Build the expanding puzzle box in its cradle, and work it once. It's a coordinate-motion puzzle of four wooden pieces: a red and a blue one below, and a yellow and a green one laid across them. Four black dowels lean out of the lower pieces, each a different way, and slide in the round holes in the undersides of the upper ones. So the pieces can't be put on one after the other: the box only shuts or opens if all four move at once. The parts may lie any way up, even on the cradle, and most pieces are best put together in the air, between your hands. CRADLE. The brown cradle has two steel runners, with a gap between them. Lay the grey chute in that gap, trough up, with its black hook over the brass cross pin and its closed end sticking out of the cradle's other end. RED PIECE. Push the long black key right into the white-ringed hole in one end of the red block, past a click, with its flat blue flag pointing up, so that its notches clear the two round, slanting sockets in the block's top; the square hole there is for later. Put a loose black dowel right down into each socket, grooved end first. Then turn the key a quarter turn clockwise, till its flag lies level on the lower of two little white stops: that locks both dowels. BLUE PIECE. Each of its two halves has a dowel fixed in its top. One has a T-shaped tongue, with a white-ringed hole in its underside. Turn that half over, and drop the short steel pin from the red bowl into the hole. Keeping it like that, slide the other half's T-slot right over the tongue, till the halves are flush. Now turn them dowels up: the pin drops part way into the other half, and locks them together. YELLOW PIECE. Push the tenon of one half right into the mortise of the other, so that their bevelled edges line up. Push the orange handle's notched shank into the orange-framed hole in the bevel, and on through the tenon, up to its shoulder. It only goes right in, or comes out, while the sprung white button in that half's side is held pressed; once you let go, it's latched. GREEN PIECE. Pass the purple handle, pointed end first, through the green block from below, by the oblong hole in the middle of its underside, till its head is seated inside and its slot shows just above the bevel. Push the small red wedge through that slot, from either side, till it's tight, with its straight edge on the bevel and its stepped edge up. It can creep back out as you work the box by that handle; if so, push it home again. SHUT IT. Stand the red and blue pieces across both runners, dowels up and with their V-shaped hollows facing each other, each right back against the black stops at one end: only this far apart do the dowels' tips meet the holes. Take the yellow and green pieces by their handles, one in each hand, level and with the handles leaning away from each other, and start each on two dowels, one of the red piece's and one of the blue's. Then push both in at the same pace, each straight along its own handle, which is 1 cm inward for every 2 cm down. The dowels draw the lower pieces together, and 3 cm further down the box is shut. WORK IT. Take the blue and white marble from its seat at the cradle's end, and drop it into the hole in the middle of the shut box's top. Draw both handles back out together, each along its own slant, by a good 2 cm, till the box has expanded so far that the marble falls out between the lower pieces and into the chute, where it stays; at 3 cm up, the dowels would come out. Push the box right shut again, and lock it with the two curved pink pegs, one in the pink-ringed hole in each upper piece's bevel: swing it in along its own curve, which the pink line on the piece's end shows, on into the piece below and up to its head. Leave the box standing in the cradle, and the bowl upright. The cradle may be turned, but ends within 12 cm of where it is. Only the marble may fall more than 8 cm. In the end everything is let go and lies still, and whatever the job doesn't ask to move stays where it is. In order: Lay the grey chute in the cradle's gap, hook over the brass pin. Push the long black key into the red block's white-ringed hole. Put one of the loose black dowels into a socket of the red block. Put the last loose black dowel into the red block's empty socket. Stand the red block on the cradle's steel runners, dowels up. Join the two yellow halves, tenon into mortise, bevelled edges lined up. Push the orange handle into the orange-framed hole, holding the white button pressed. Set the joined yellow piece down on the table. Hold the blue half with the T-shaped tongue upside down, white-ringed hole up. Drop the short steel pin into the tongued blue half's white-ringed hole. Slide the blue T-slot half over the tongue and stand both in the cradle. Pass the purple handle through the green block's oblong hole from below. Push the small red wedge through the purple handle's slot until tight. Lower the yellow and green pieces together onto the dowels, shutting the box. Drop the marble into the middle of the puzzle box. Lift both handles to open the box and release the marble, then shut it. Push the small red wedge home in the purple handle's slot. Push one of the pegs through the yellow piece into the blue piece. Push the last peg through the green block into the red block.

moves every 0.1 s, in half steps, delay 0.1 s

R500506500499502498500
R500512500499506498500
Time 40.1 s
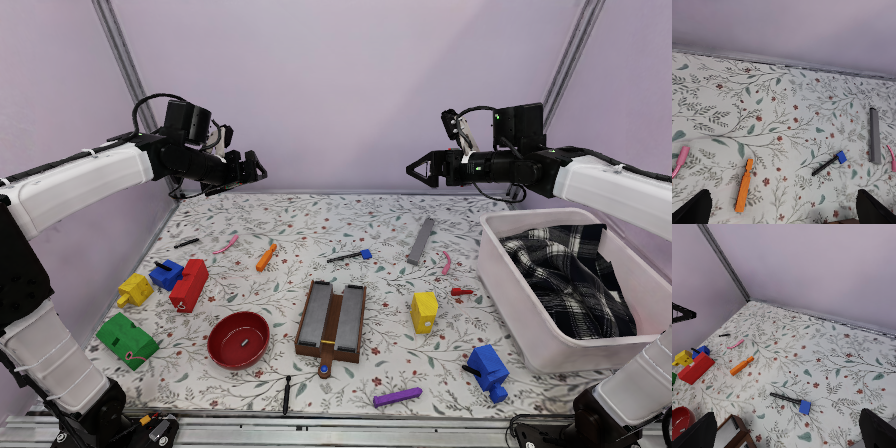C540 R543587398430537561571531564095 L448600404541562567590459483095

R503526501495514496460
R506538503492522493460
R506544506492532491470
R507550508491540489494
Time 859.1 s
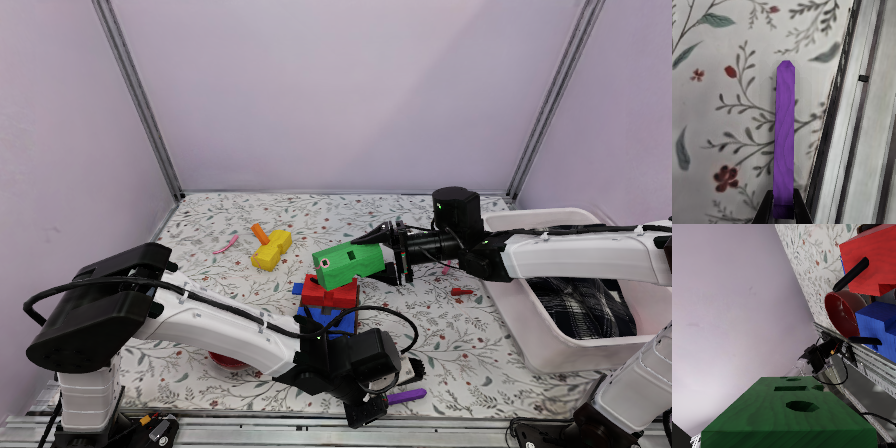C540 R507610354402521503518589459060 L518659309549587509523497403013

R496500493525496504490 L486456499
R496502489535494506490 L485424502503504505490
R497506486544494505490 L484398504506510503490
R500514488536496503490 L497398506506510499490
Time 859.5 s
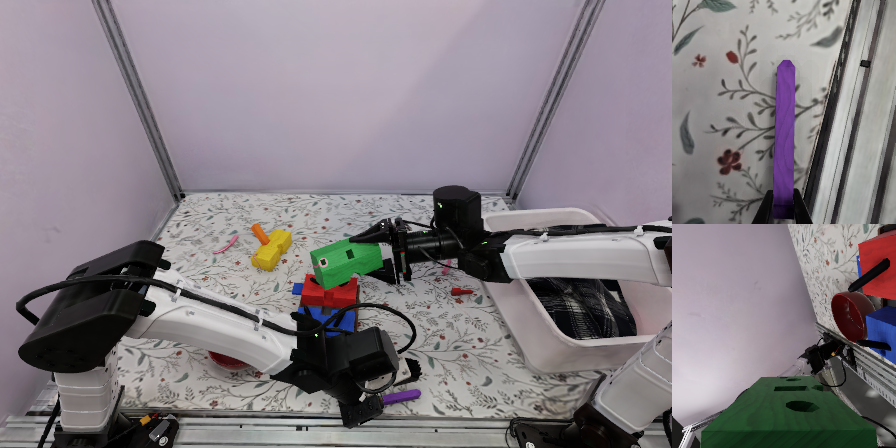C540 R506608354402518503516594469060 L514658308544590508523498403013

R502518487538496502490 L504380511512514493490
R502518487539496504490 L506368515515520489490
R502520487539496504490 L506368515516522491490
R502520487539496504490 L499360519519526489490
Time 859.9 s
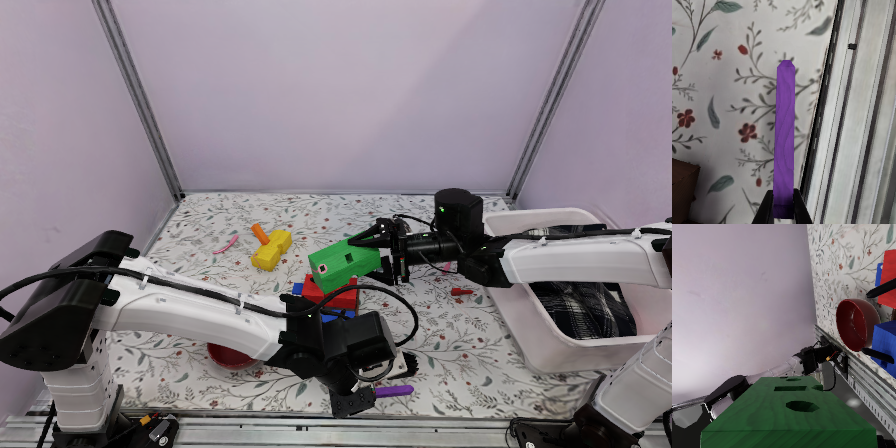C540 R505607352401514502514598487060 L510649309539592508516502401013

R500520488540496503490 L493360520523528492490
R501520490540498503490 L486366519524530494490
R500522488540498503490 L479364521525532495490
R502524487539496504490 L473364522525534495490
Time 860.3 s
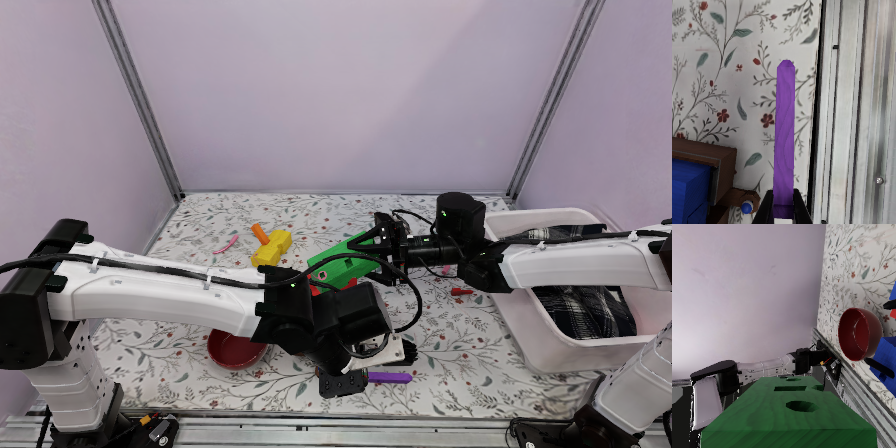C540 R505605351401510501510599506060 L507636311539592509503509400013

R501524490539498504490 L466366521526534497490
R501524490540498503490 L459366521528534496490
R499528489542496502490 L455368518529534498490
R499532489539496501490 L455378518528534496490
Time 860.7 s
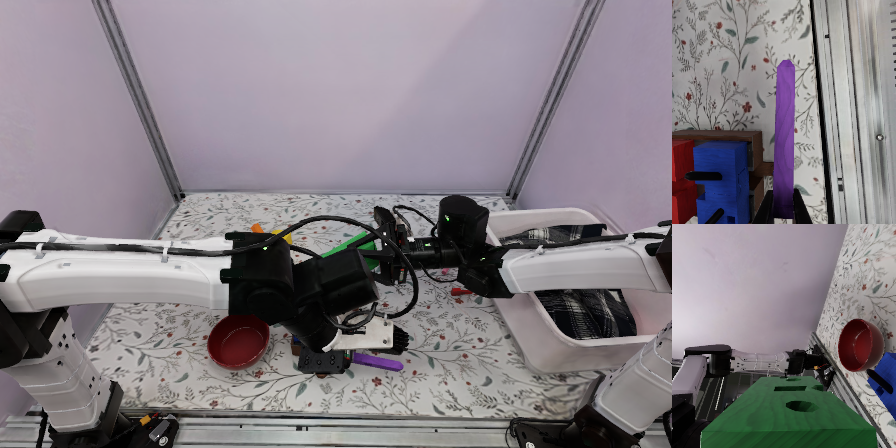C540 R504604349400506500506597525060 L502623313537592511486517402013

R498532488543496503490 L454380524533534498490
R499538487548496503490 L449382528538536499490
R499542489535498501490 L465402524533528498490
R497544490538496499490 L471408530537528497490
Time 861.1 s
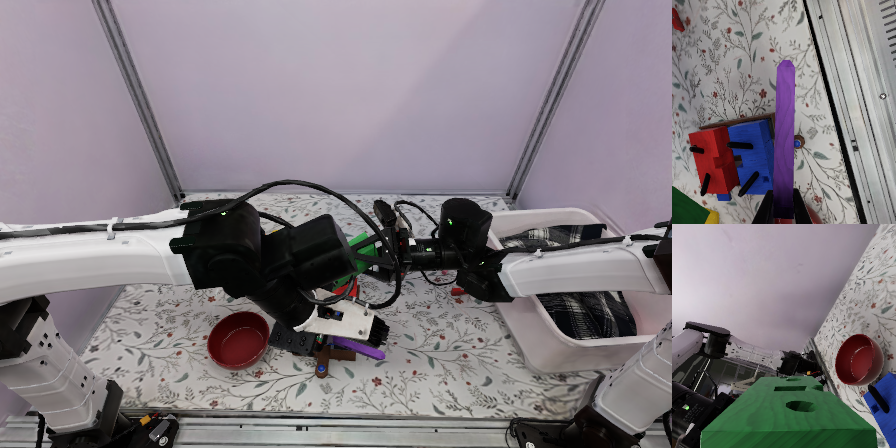C540 R504602347400502498501590543060 L495612315535592514472525407013

R496542489541496500490 L475416537542526497490
R497542486548494500490 L476414548548528500490
R495544482552492503490 L479408553554528498490
R496544481554492502490 L481402556556528498490
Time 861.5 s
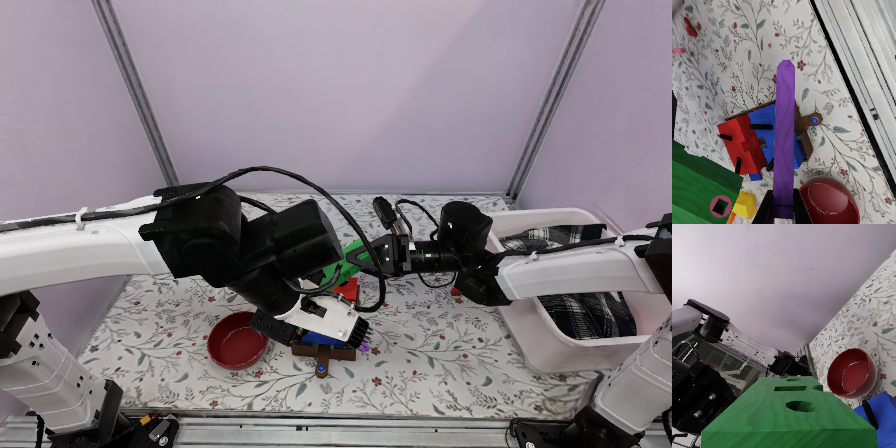C540 R503601346400499496496577563060 L490606319532591524455538419013

R496544481555492504490 L478402556559528499490
R496544481557494503490 L477400557559526504490
R496542481557492503490 L474398556559526504490
R495544482556494501490 L471396555558524506490
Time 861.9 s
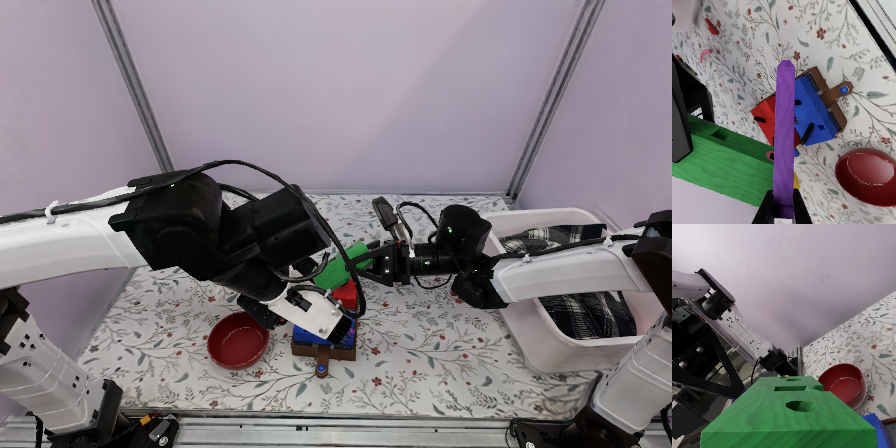C540 R502600343400496491490560580060 L487600324532587537443549434013

R495546482556494501490 L468396554559522508490
R495544482556494501490 L466394554559520511490
R495544482555492504490 L465392552560520512490
R494544485554492502490 L461392549558516513490
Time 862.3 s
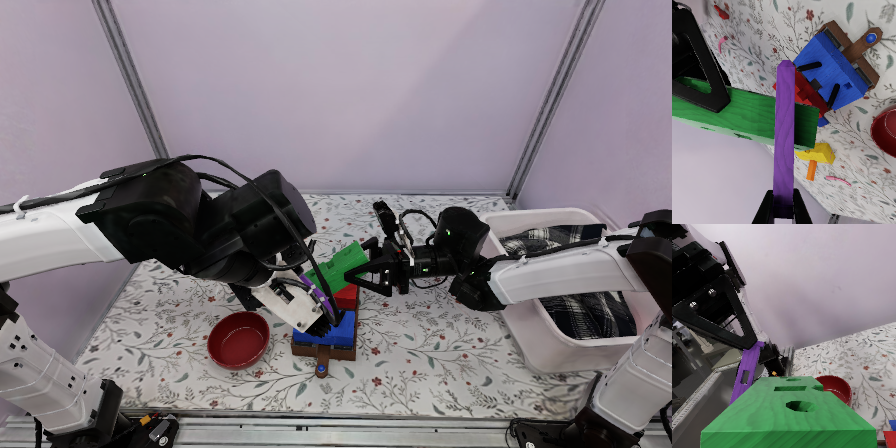C540 R501600339401495485484531594060 L483592331529579554429556457013

R495542487549494502490 L462396547553514514490
R494538485541494500490 L466404542548508508490
R494534481541490500490 L470412537546504509490
R492534477544488501490 L470416537546502509490
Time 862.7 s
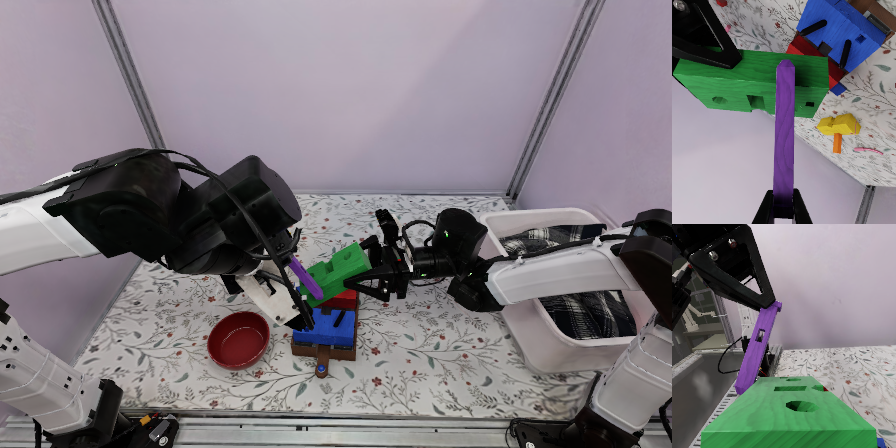C540 R501601339401495484483510598060 L480586334529573562420553474013

R490534474541486500490 L478428535544498505490
R490532474538486499490 L487440530540498503490
R490532483529490498490 L496456518529498495490
R494534497518496495490 L503468510520498491490
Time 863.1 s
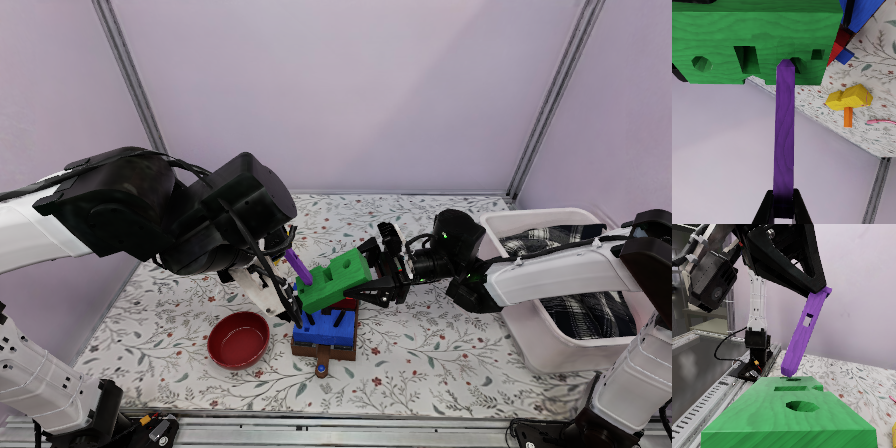C540 R501601335403496477478487597060 L477582337524566571414549484013

R495536503508500493490 L509472504516498488490
R495532503503500494490 L509470504514498488490
R495530503501500493490 L511472503513498486490
R495528503499500494490 L513474502510498485490
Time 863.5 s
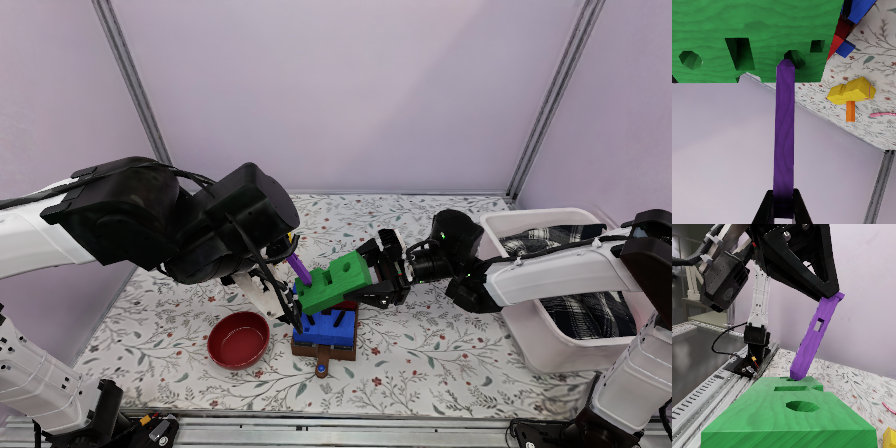C540 R501602334403497476477478595060 L477583337523563574413547487013

R495526503499500494490 L513472502510498485490
R495524503 L511470503510498485490
R495524503 L511468503509496483490
R495524503497500495490 L511468503509498483490
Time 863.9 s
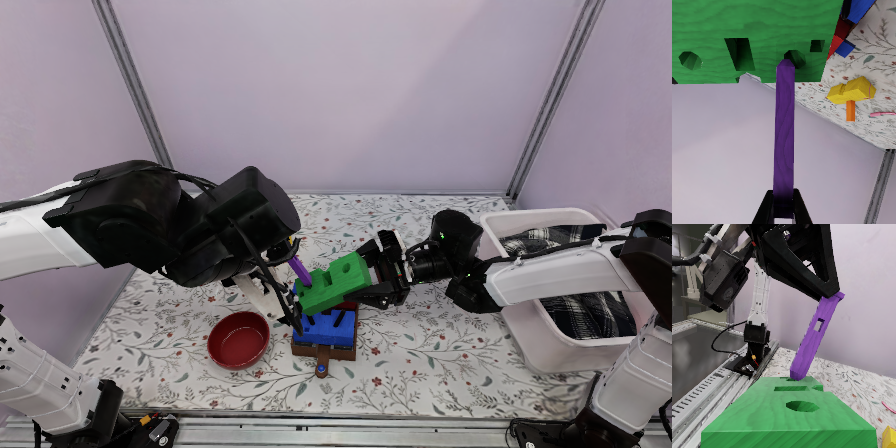C540 R501602334403498476477478595060 L477584337523563574413547487013

R495524503 L511468503509498483490
R495524503 L511468503509496483490
R495522503 L511468503509498483490
R495522503 L511468503509498483490
R495522503 L511468503509498483490
R495522503 L511468503509498483490
R495522503 L511468503509498483490
R495522503 L511468503509498483490
R497518502 L509466504508498486490
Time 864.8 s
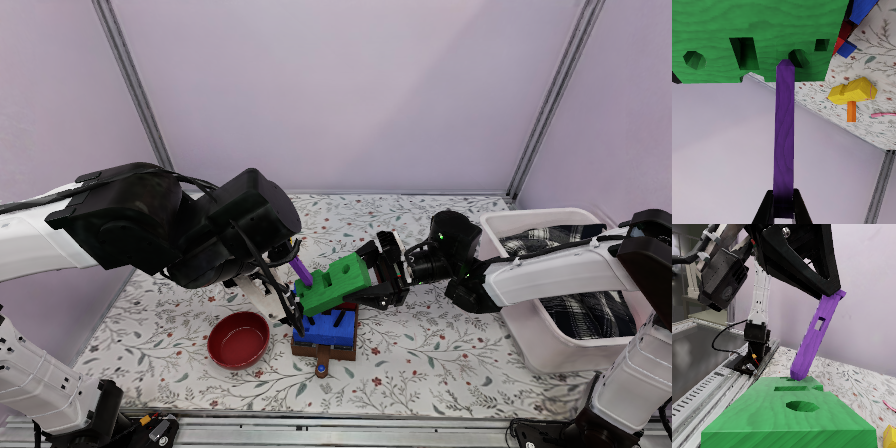C540 R500603334403498475476479595060 L478584337523563574413547487013

R497512504 L506466503508498486490
R499506503 L506466503508498486490
R499506503 L506466503508498486490
R499506503 L506466503508498486490
R499506503 L506466503508498486490
R499506503 L506466503508498486490
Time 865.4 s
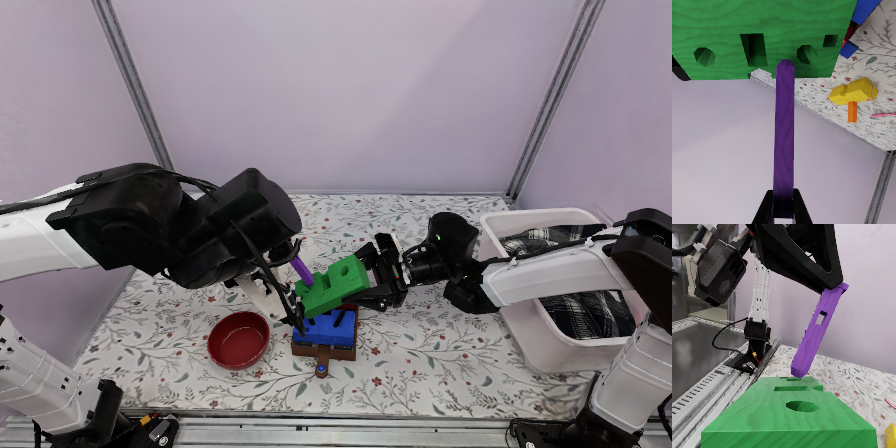C540 R500604334403499475476479595060 L478584338524562575413548487013

R499506503 L505468502508498489490
R501508502 L503472501506498490490
R500506500 L500474500504498491490
R500506500 L500476500504498491490
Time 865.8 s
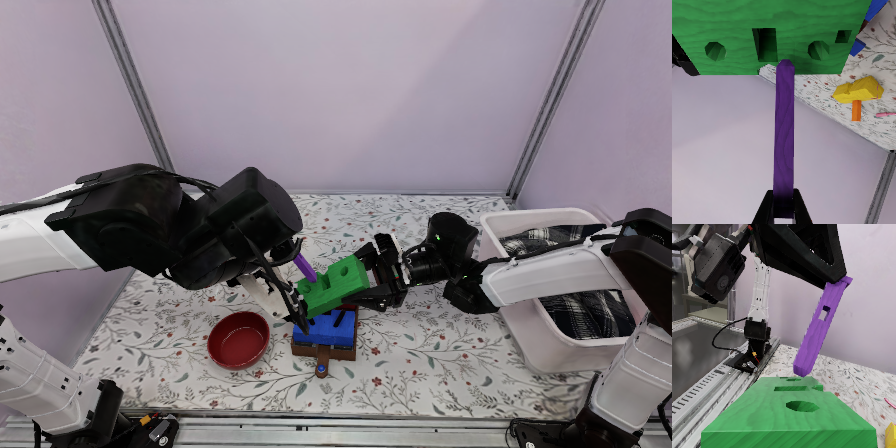C540 R500605334403499475476479595060 L479583338524560576414550488013

R501504502 L500478500502498492490
R500504500 L500478500502498492490
R500504500 L500478500502498492490
R500504500 L500478500502498492490
R500504500 L500478500502498492490
R500504500 L500478500502498492490
R500504500 L500480500502498492490
R500504500 L500480500501498493490
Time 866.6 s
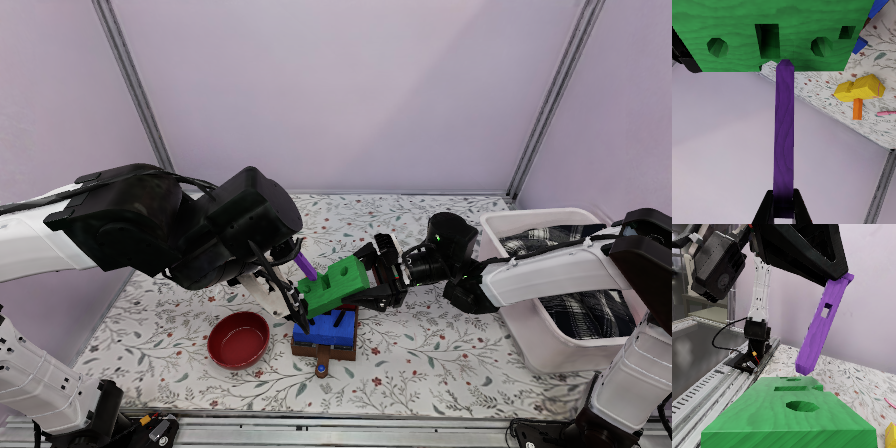C540 R500605334403499475476479595060 L479582338524559577414550488013

R500504500 L498486501502498495490
R502504499 L498490501
L497494499
L497494499
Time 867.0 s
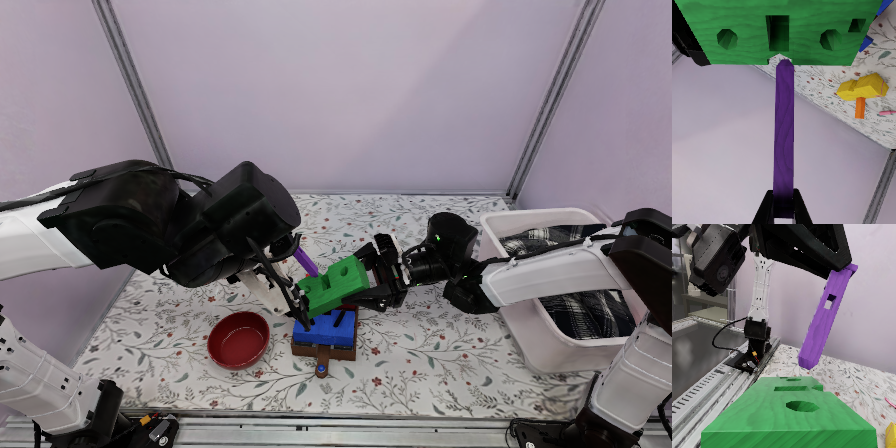C540 R500605334403499475476479595060 L479581338525559577415552488013

L497494499
L497494499
L497494499
L497494499
L497494499
L497494499
L497496499
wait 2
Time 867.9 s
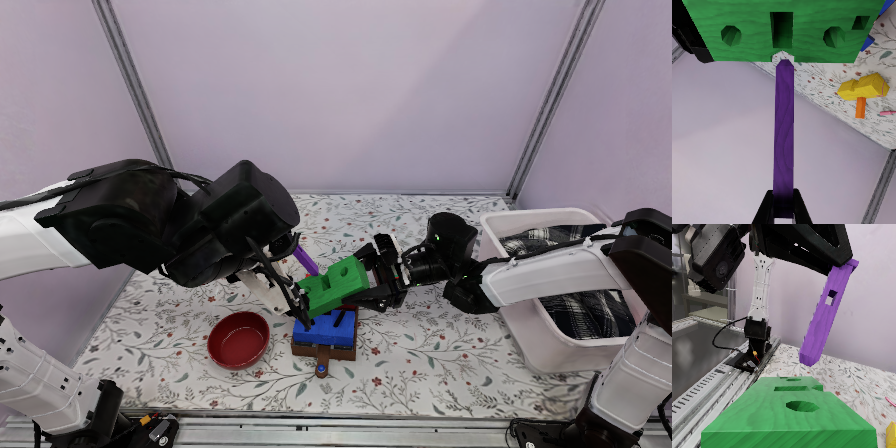C540 R500605334403499475476479595060 L479580338525558577416553488013

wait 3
L501502502
L500504504
L504508503497500502490
L508510502494500501490
L513514502492502502490
L515520503490502503490
L516528500490504506490
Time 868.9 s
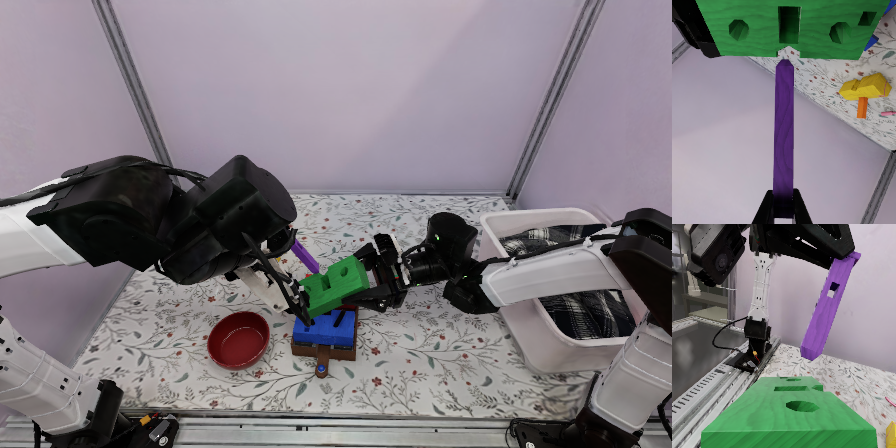C540 R500605334403499475476479595060 L479579338527558577417555488013

L519532501490504506490
L519532501490502506490
L517530502490502506490
L518528504490502506490
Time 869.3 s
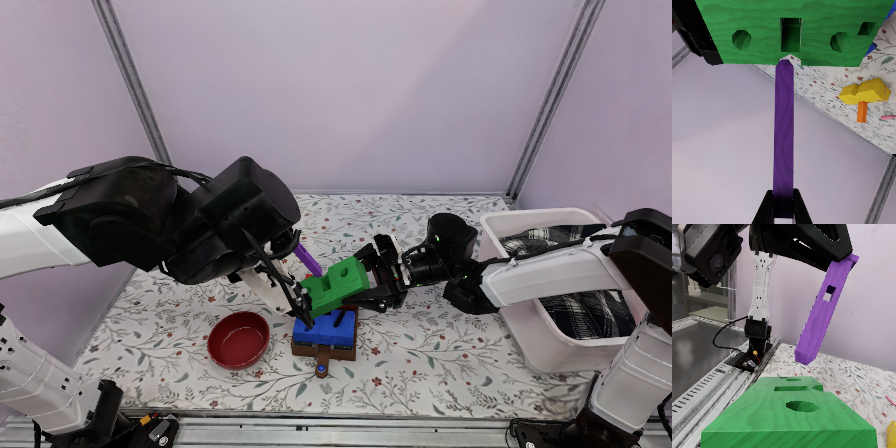C540 R500605334403499475476480595060 L480580337527559576417554488013

L514526504491502505490
L509522504491502505490
L507520505494500506490
L507520505494500506490
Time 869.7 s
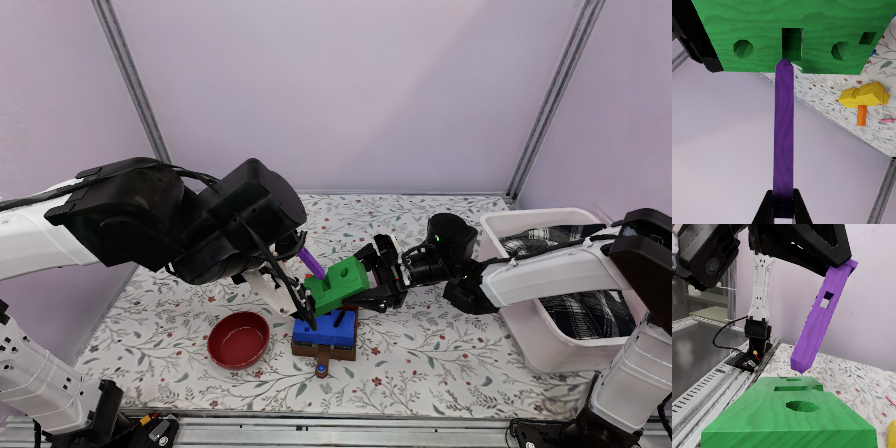C540 R500605334403499475476480595060 L481581337527560575416553487013

L507520505494500506490
L506520503494500506490
L506520503494500506490
L506520503494500506490
L506520503494500506490
L506520503494500506490
L505520504494500506490
L502512503
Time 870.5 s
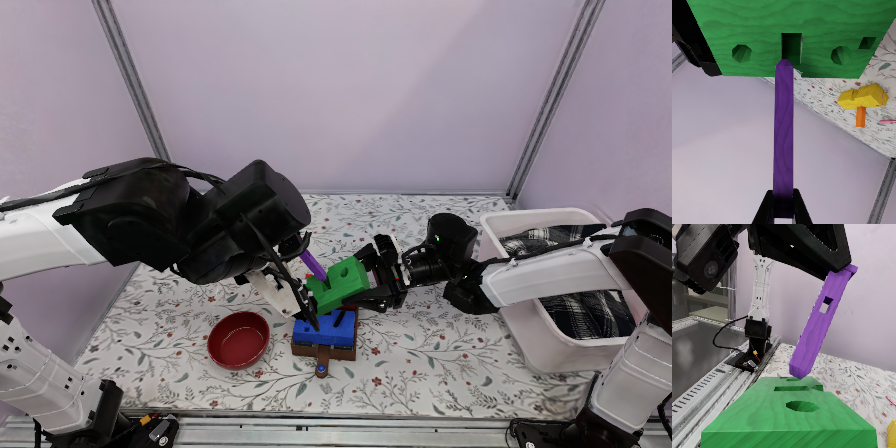C540 R500605334403499475476480595060 L482582337527561574416552487013

L500504500
hold
hold
hold
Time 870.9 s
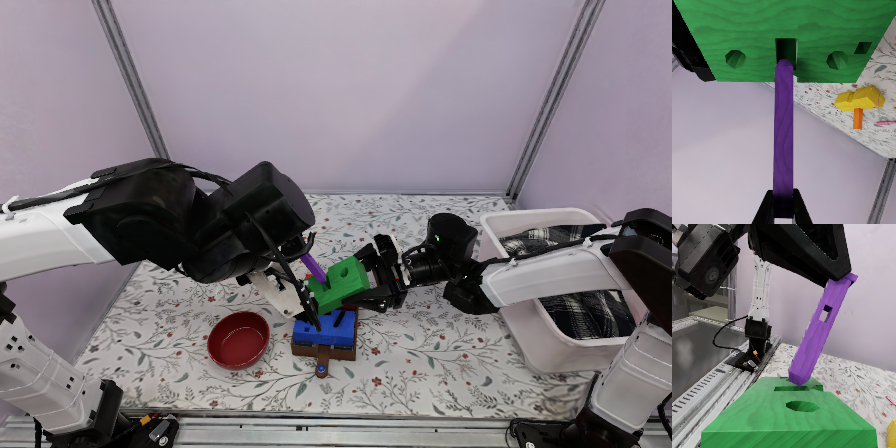C540 R500605334403499475476480595060 L482583338525563573415551486013

hold
L500502500
hold
L500504500
L500504500
L503506498
L505508497500502500490
L507510496
L509512495
L509514495
L510518497
L511520496
L513524495
L513528495
L512530493
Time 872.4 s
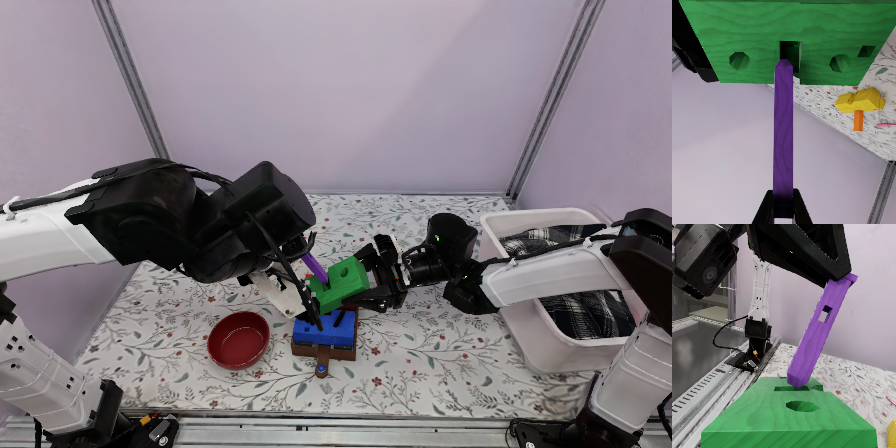C540 R500605334403499475476480595060 L483583338526563573416552485013

L514530492
L514528492
L517528493
L517528493
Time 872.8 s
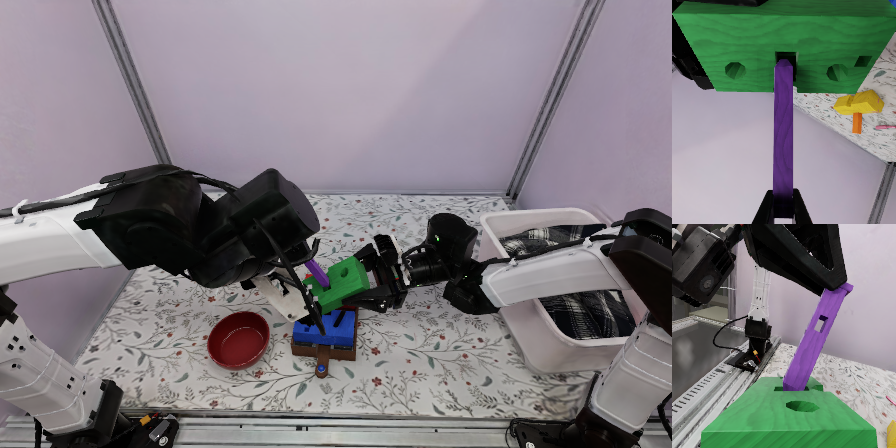C540 R500605334403500475476480595060 L483585338525564573415551485013

L517528493
L515526494
L513522495
L510520494
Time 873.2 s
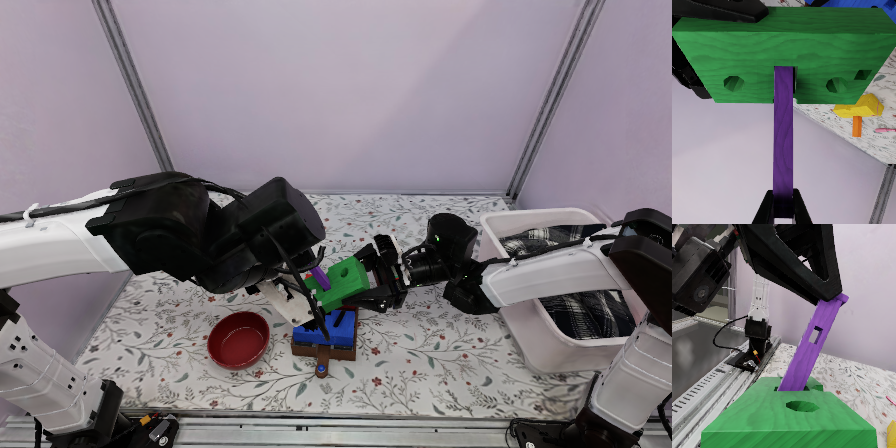C540 R500605334403500475476480595060 L484587337525564573415551485013

L509518495
L509516495
L509514495
L507514496
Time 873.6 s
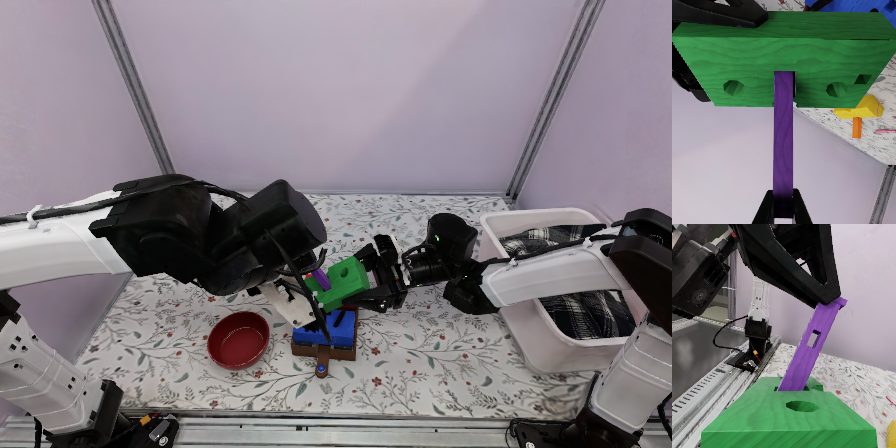C540 R500605334403500475476480595060 L485588337526564572415551485013

L509514495
L509514495
L507514496
L507514496
L507514496
L507514496
L507514496
L505512497
L503506498
L503504498
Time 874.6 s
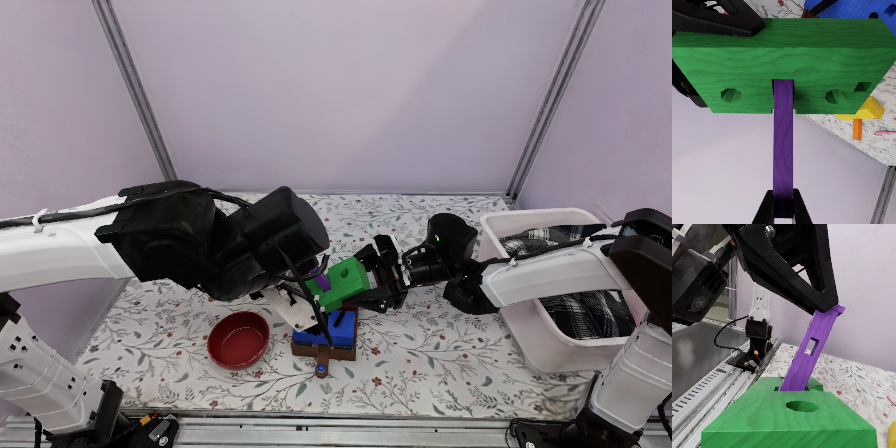C540 R500605334403500475475480595060 L485589337526564573415551486013

L503502498
L503502498
L503502498
L503504498
L502502499
L502502499
L503504498
L502504499
L502504499
L502502499
L502502499
hold
R498496501 L505506497
R498494501504500503490 L508512493501500502490
R499490503 L509516492
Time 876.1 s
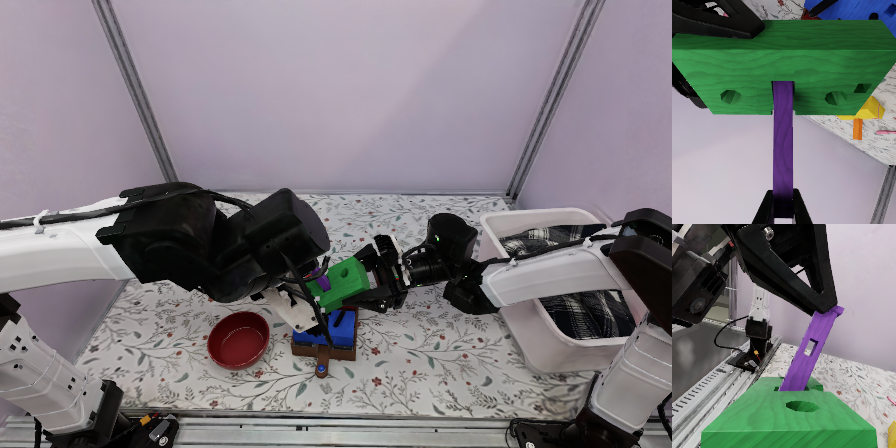C540 R500605334403500475475480595060 L486589336525563573415550486013

R499488503505502504490 L511518491
R499488503 L509522492
R498488501 L509522495498502497490
R499488503 L506520499
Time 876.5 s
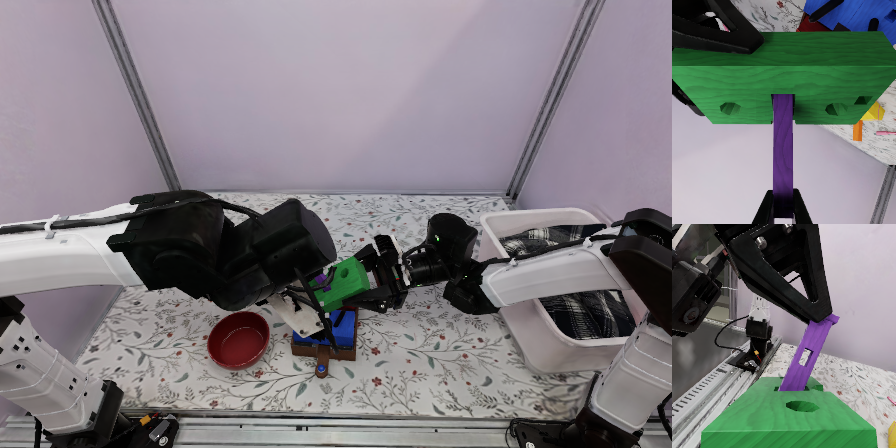C540 R500605334403500474475480595060 L487591336525563574415550486013

R499488503 L506520499496504497490
R499486503505502504490 L508516498495506498490
R498484501506502506490 L508514498493508499490
R498482501506500506490 L511516496494508501490
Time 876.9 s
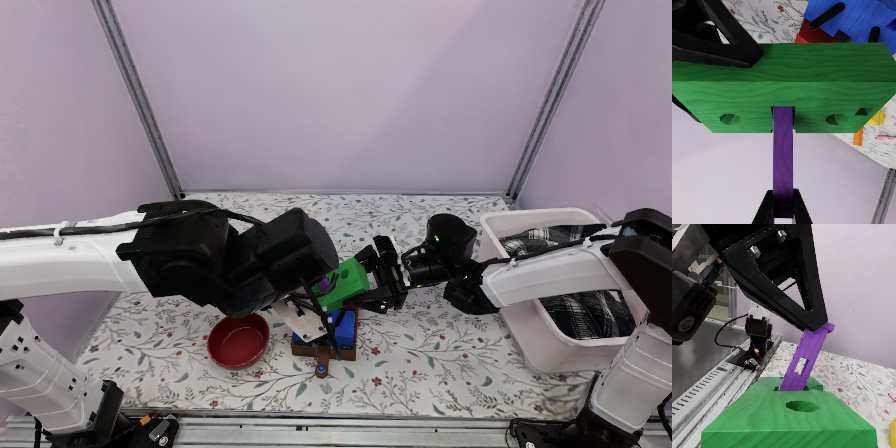C540 R500606334403501475475481595060 L488594336526563574415551486013

R498482501506500506490 L516518491493506504490
R498482501507502508490 L519522489493506504490
R498482501507500508490 L519524489494504506490
R498480501507500508490 L521526488494500506490
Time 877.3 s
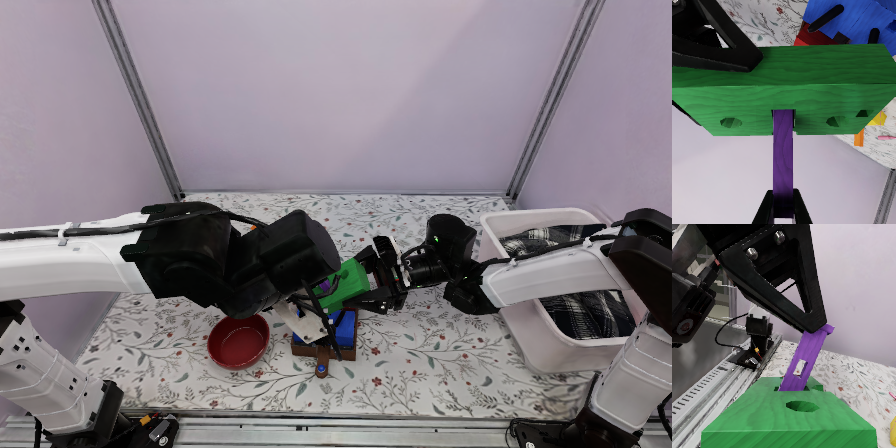C540 R500607334403501475475482595060 L488594336525563573414550487013

R497476502508500509490 L521526488496500505490
R495474503508502509490 L521530488495500503490
R500500500500500500490 L500500500500500500490
R500500500 L500500500
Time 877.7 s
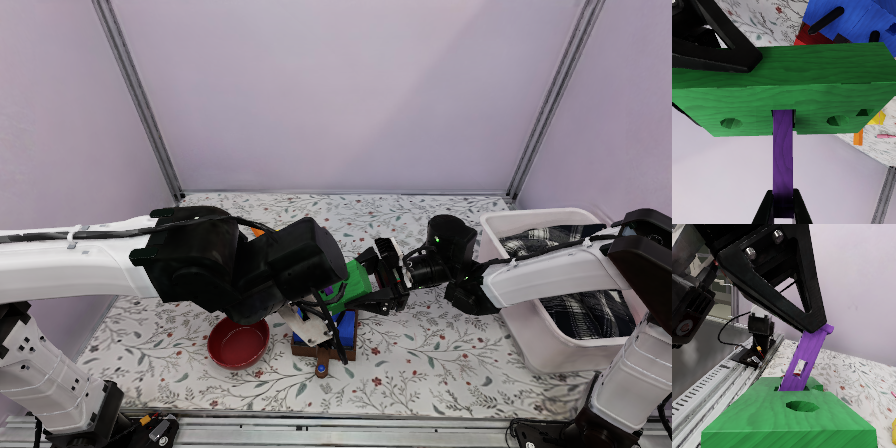C540 R501607334404501474474481595060 L489595335524562574414550486013

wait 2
L502502499
L502504499
L503508498497500499490
L504512500496500497490
L506516499495500496490
L508520498494500497490
L511522496494500497490
R498494501 L514522492494502497490
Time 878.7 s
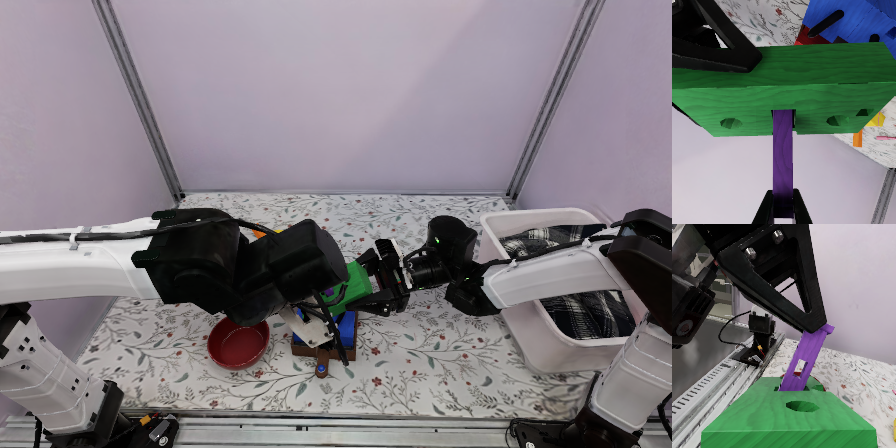C540 R501608333404502474474482595060 L489596335524563574414550486013

R498494501 L517526493494502497490
R498494501 L518530492494502497490
R497492502 L520532491494502497490
R497490502 L522534490494502497490
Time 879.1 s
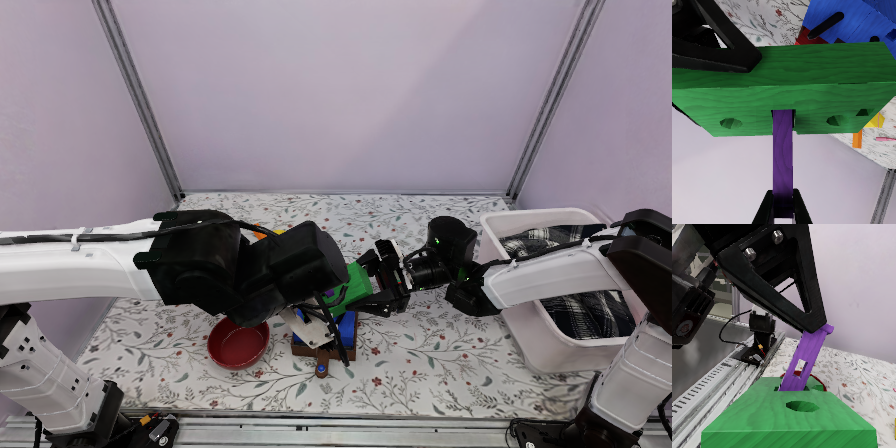C540 R501608333404502474474482595060 L489596335524563574415550486013

R497488502 L524534489495502498490
R495488503 L526536490495502498490
R495486503 L528538489495502498490
R495486503 L530540488495502498490
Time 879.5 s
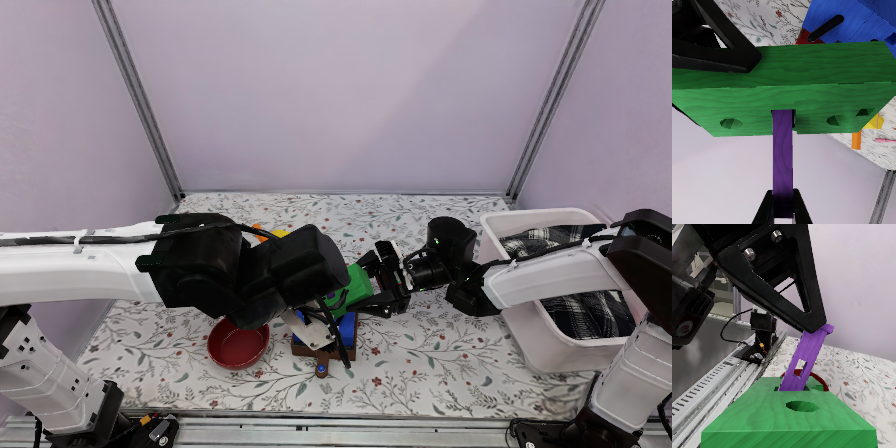C540 R502609333404503473473483595060 L489597335524562574415551485013

R495484503 L531542490495504498490
R494484506503502505490 L529540491495504498490
R494482506503502505490 L530538492495504498490
R491480505503502505490 L527536492495504498490
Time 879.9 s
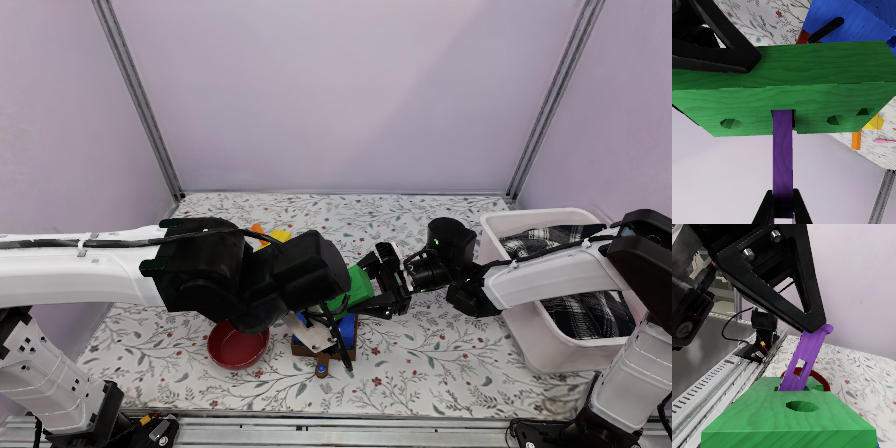C540 R502610333404503473473483595060 L490598334524562575415551485013

R491478505503502505490 L527534492493504499490
R491478505503502505490 L527534492493504499490
R491478505504502507490 L527534492493504499490
R491478505504502507490 L527534492493504499490
R491478505504502507490 L527534492493504499490
R491478505504502507490 L527534492493504499490
R491478505504502507490 L526534490493504499490
R491478505504502507490 L526534490493504499490
R491478505504502507490 L526534490492504498490
R491478505504502507490 L526534490492504498490
R491478505504502507490 L526534490492504498490
R493484508503504505490 L522532490493504499490
R498490513502504503490 L516530488494504501490
R499494514501504502490 L512528489493506504490
R502500515498504501490 L508526489494506506490
R502506515497504499490 L504524486495506507490
R503512514495504496490 L499520487494506510490
R503512514496504497490 L501524486494506510490
R503512514496504497490 L503528485494506510490
R503512514496504497490 L505530484494506510490
R503512514496504497490 L506534483494506510490
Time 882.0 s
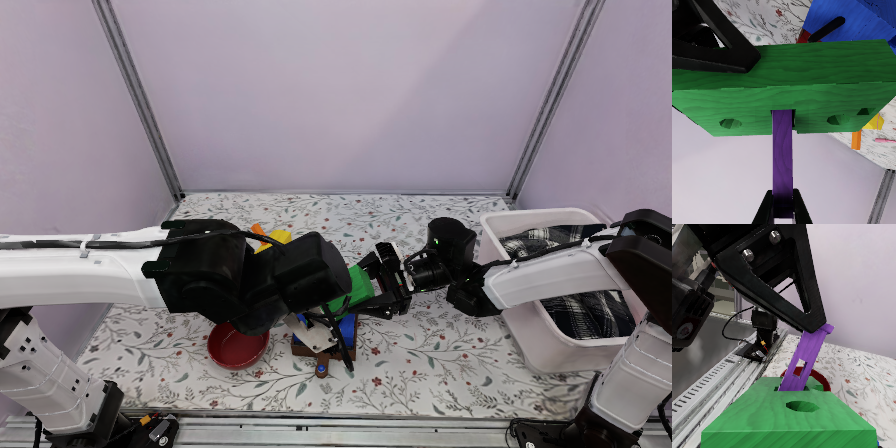C540 R502610333404504473472484595060 L490598335524561575415551485013

R503510514496504497490 L509536483494506510490
R502510515496504497490 L511538482494508510490
R501508513496506497490 L511540482494508510490
R499508514496506497490 L512540480494508510490
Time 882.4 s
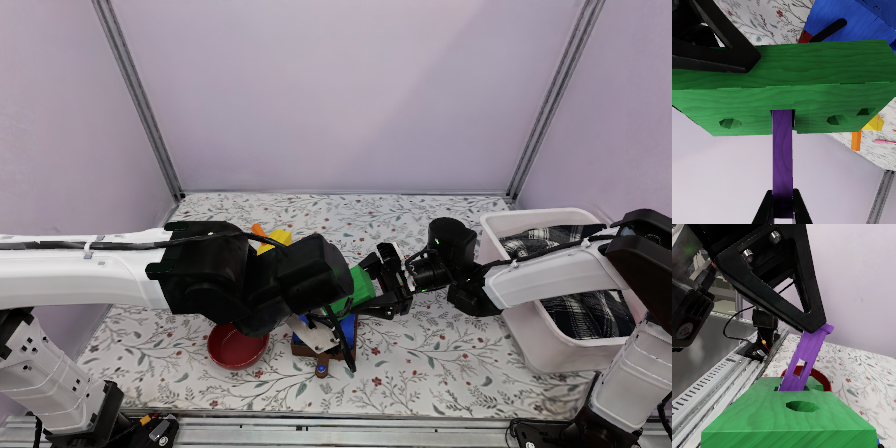C540 R503611333404504472472484595060 L490599335524561575416551485013

R498506513496506497490 L512542480494508510490
R498504513496506497490 L513542479494508510490
R496504514496506497490 L514542481494508510490
R496502514496506497490 L513540482492508511490
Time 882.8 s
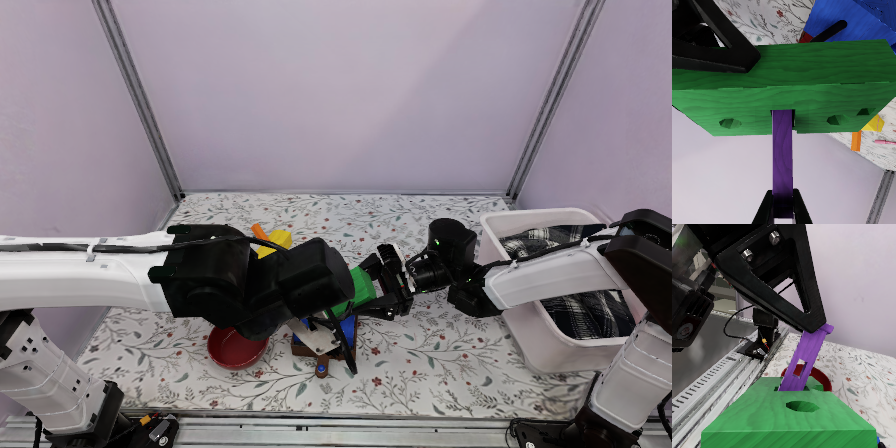C540 R503611333404504472472483594060 L491599334524561576416552485013

R496502514495506498490 L513540482492508511490
R496502514495506498490 L513540482492508511490
R496500514495506498490 L513538482492508511490
R494500515495506498490 L511538482492508511490
R494500515495506498490 L510538481492508511490
R494500515495506498490 L510538481492508511490
R495504512496506497490 L507534484494508510490
R499506510495504496490 L505528488494506510490
R499510507495502496490 L503524489496506509490
R500514504495502496490 L501520490496504509490
R501518502494500494490 L500516491498504508490
R503522501494498494490 L498512492497504506490
R503526498493498492490 L495508496498502505490
R507528496493496492490 L494504497
R505528497493496492490 L494504497498502505490
R505528497493496492490 L494504497498502505490
R505528497493496492490 L494504497498502505490
R505528497493496492490 L494504497498502505490
R505528497493496492490 L494504497498502505490
R505528497493496492490 L494504497498502505490
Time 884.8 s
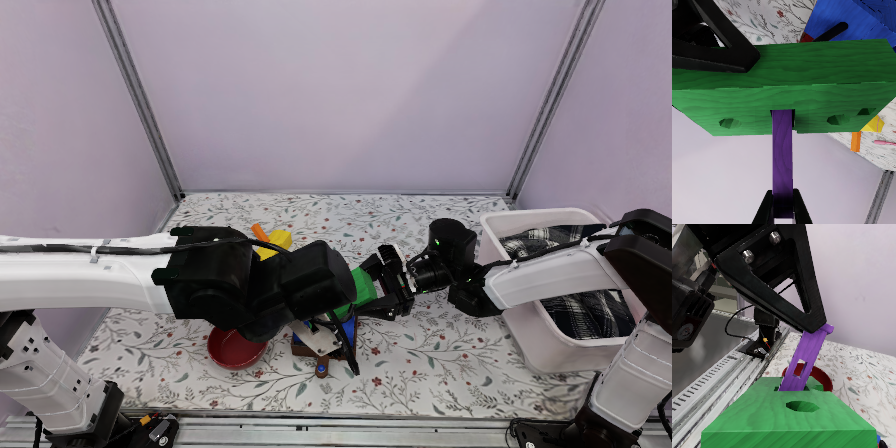C540 R503612333404504471471483594060 L491600334523560576416552484013

R505528497493496492490 L494504497498502505490
R505528497493498492490 L494504497500502504490
R503526498493498492490 L494504497501502506490
R504524500493500492490 L495502498501502506490
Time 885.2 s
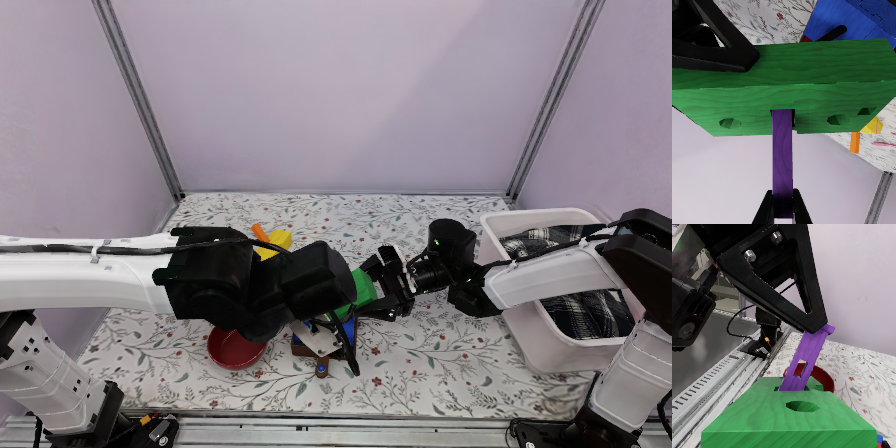C540 R503612333405504470470484594060 L491600334523561576416552484013

R504524500493500492490 L495500498501502506490
R504522500493500492490 L495500498
R504522500493500492490 L495500498
R504522500493500492490 L495500498
R503522501493500492490 L495500498
R503522501493500492490 L495500498
R503522501493500492490 L495498498
R503522501493500492490 L495498498
R503522501493500492490 L495498498
R503520501493500492490 L495498498
R503520501492502493490 L496496500
